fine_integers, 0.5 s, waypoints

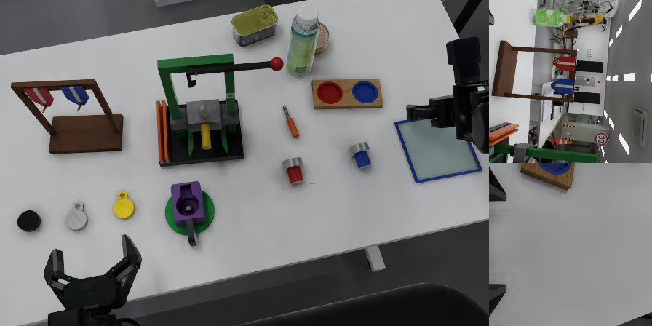R 569 -429 23, 55 2 -84, 3 -100 0, 83. L 375 249 127, 100 4 3, 3 -100 8, 107. Camera 136 32 900, 39 -6 -92, -16 -99 0
56928,-42851,2332,-30016,-469,-8910,8292,37533,24938,12724,21684,1239,22274,10660

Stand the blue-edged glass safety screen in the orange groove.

57972,-42627,1403,-29984,-502,-8930,8246,37533,24938,12724,21684,1239,22274,10660
